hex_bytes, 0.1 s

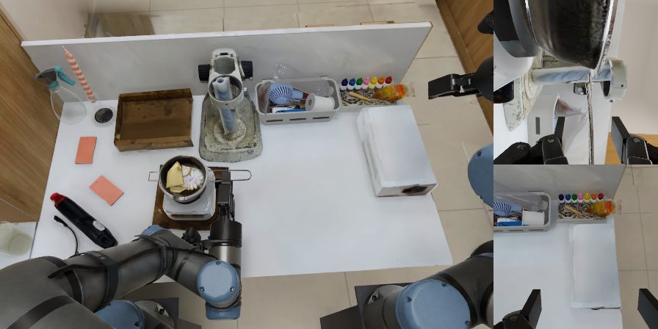R 387 554 423, -4 89 44, 100 2 5, 87. L -56 822 363, 0 0 100, -6 -100 0, 45. Camera 954, -1 90 44, 100 1 0

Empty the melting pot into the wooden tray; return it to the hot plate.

8008008008008008000068038018187EB8017FB7EF
